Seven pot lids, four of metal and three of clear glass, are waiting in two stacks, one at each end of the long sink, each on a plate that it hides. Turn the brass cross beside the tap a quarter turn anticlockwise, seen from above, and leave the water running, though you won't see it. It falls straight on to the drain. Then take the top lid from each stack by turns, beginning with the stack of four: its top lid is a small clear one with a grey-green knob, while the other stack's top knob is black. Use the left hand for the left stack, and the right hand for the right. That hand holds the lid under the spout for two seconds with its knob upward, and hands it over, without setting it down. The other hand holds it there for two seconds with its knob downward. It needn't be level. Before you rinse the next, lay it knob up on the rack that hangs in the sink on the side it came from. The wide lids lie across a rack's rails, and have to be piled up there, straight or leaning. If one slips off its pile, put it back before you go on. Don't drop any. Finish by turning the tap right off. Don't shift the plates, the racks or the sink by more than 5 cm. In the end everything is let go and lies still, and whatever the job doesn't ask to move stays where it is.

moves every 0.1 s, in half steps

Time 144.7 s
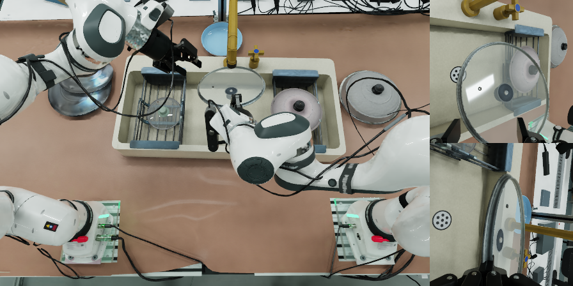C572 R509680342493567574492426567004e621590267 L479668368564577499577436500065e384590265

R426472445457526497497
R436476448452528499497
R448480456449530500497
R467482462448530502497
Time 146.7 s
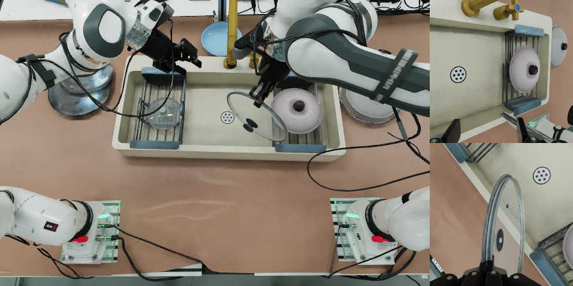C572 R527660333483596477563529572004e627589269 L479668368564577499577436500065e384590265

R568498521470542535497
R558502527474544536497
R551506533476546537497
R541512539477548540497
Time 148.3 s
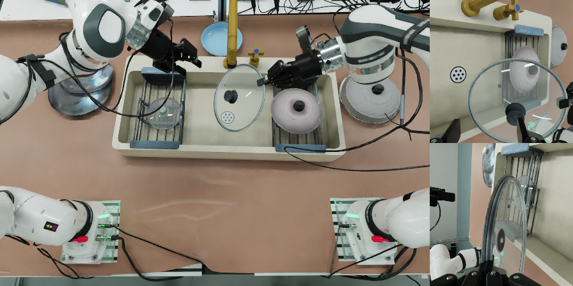C572 R528673358412546488545589509004e633588271 L479668368564577499577436500065e384590265

R477532544493526514497
R481524540495522511497
R487516538495522511497
R484512539497522512497
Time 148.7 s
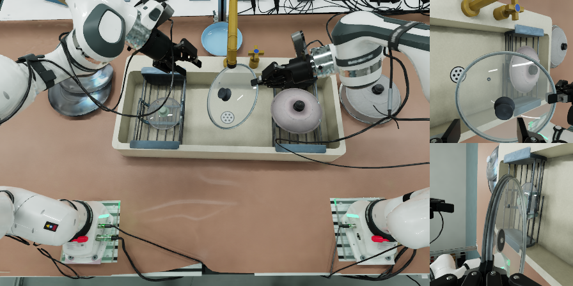C572 R524677361409541492540591506004e630589275 L479668368564577499577436500065e384590265

R487514538496520509497
R487516536497520507497
R489516537495518506497
R489516537497518507497
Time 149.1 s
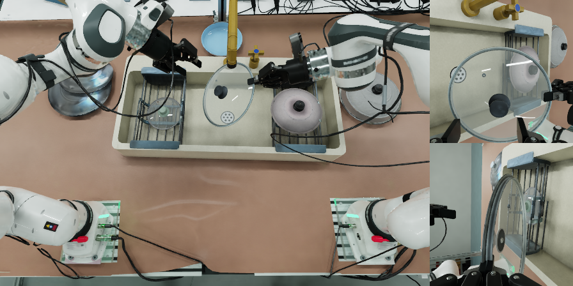C572 R521678362408538495538593504004e629590277 L479668368564577499577436500065e384590265

R489516537497518507497
R495514535496518505497
R499512530496516505497
R502510528495514502497
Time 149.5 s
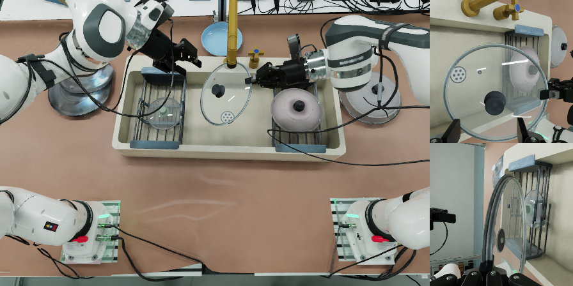C572 R520679364407536497536593504004e628590278 L479668368564577499577436500065e384590265

R505506527495514502497
R506506525495514502497
R506506525495514502497
R506506520495512502497
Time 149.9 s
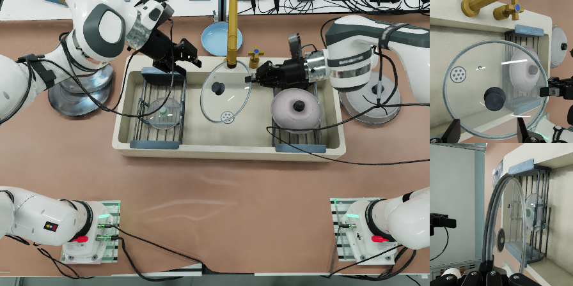C572 R520679365407536500536593502004e628590279 L479668368564577499577436500065e384590265

R507506514497508501497
R506504507
R505500503
R504498500
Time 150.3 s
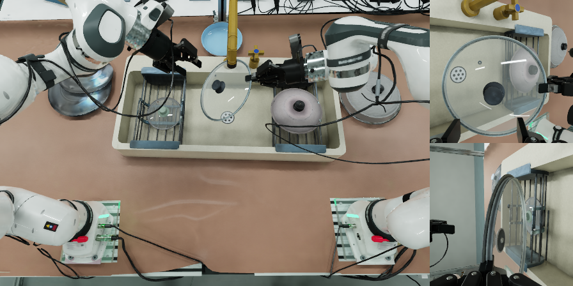C572 R520680367406535502535594500004e628590279 L479668368564577499577436500065e384590265

hold
hold
hold
R502498496
R502498496
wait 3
L515520501
L533538500
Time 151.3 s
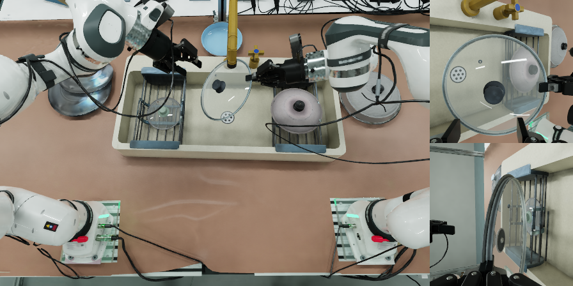C572 R520680367406535502535594500004e628590279 L480668367564577499577436499065e384590265

L548556501501498498500
L562568505
L567574507
L571576509504498497500
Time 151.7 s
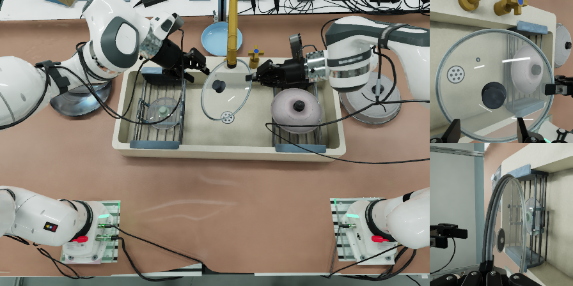C572 R520680367407535502535594500004e628590279 L486676366563577499577437500065e386591268

L567570512
L561562511504498495500
R501496498 L552552511504498495500
R501496498 L539536512
